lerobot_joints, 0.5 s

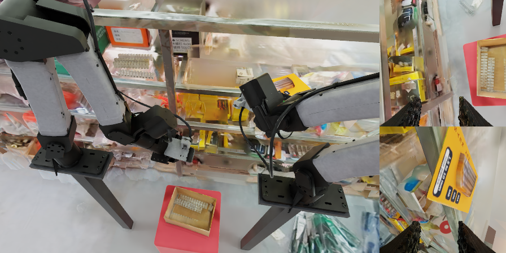R joints 46 66 16 -3 51 -40, 249 -246 775, 82 -29 -50, 46 -21 86, 35. L joints -73 103 19 32 -7 34, 106 18 655, 27 -55 -79, -91 13 -40, 35. Camera -243 -64 1243, 61 10 -78, 16 -99 0
{"right_j1.pos": 46.0, "right_j2.pos": 66.1, "right_j3.pos": 15.7, "right_j4.pos": -3.2, "right_j5.pos": 51.1, "right_j6.pos": -40.3, "right_grip.pos": 37, "left_j1.pos": -72.7, "left_j2.pos": 103.2, "left_j3.pos": 18.6, "left_j4.pos": 32.4, "left_j5.pos": -6.6, "left_j6.pos": 33.8, "left_grip.pos": 37}

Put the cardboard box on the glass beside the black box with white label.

{"right_j1.pos": 29.2, "right_j2.pos": 53.2, "right_j3.pos": 23.8, "right_j4.pos": -29.0, "right_j5.pos": 31.6, "right_j6.pos": -46.6, "right_grip.pos": 37, "left_j1.pos": -79.2, "left_j2.pos": 130.2, "left_j3.pos": 24.3, "left_j4.pos": 52.7, "left_j5.pos": -1.5, "left_j6.pos": 23.0, "left_grip.pos": 37}
